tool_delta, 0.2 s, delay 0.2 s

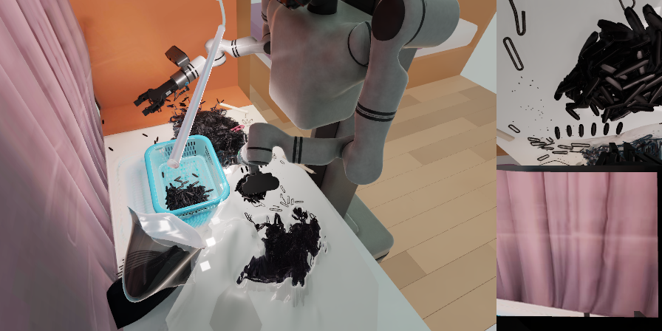R -356 575 833, -75 30 -59, -62 0 79, 62. L -20 679 678, -16 77 62, -97 0 -24, 12. Camera 707, 1 72 70, 100 -1 0

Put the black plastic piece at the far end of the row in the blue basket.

L516499497500500500499
